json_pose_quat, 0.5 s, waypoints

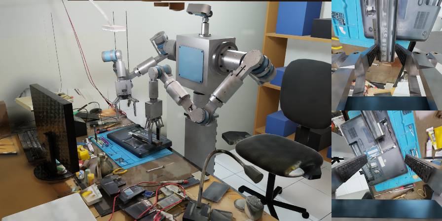R 373 -207 144, 5 25 -97, 96 -28 -3, 92. L 341 32 89, 0 1 -100, -98 -18 0, 46. Camera 1094 1239 773, -53 -78 -34, -83 56 0
{"right": {"position": [0.373, -0.207, 0.144], "rotation": [0.088, -0.793, -0.595, -0.096], "gripper": 0.092}, "left": {"position": [0.341, 0.032, 0.089], "rotation": [0.004, -0.767, 0.642, 0.003], "gripper": 0.046}}

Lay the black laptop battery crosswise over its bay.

{"right": {"position": [0.354, -0.064, 0.094], "rotation": [0.105, -0.640, -0.757, -0.086]}, "left": {"rotation": [0.004, -0.767, 0.642, 0.002], "gripper": 0.000}}
